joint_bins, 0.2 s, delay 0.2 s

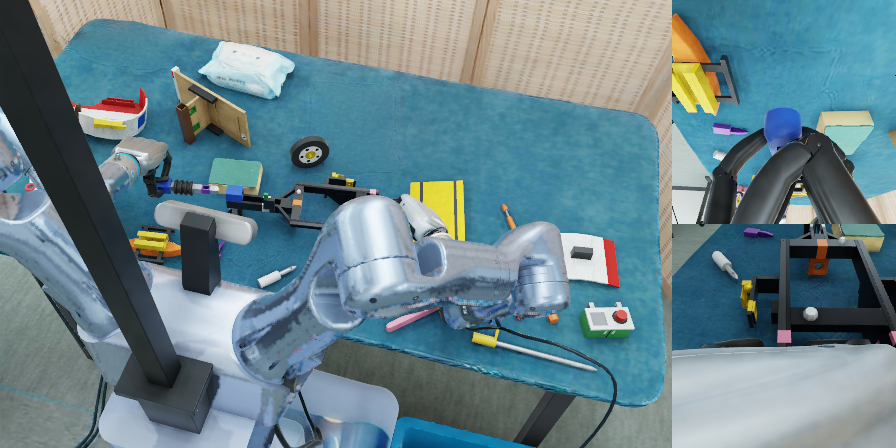R joints 30 -96 11 -60 -99 47 44, 376 -161 44, -17 87 -45, 98 20 1, 31, tips -8 96 115, -25 120 141, -25 80 84, -39 82 69, -57 80 62. L joints -43 -88 -8 -117 15 92 55, 341 247 78, 7 -46 -88, 98 17 -1, 23, tips 25 94 113, 55 113 139, 46 80 85, 53 84 62, 67 80 48. Camera -353 -277 1058, 57 15 -80, 27 -96 1

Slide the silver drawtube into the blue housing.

129 127 129 127 130 125 125 31 129 130 124 128 124 126 128 128 128 128 128 128 128 128 128 128 128 128 128 128 128 128 0 128 128 128 128 128 128 128 128 128 128 128 128 128 128 128
